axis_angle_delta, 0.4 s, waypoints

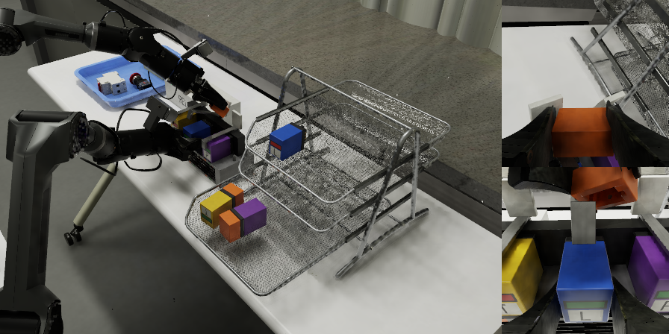R 477 32 71, 95 2 -30, 2 -100 0, 36. L 545 17 147, 58 -56 -59, -42 -83 37, 46. Camera 4 -789 704, 49 63 -61, 79 -61 1

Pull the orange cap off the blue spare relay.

right position: 1.5 -1.1 1.0; rotation: -0.02 -0.60 -0.80 2.5; gripper: 2.0
left position: 0.0 0.0 0.0; gripper: 3.0
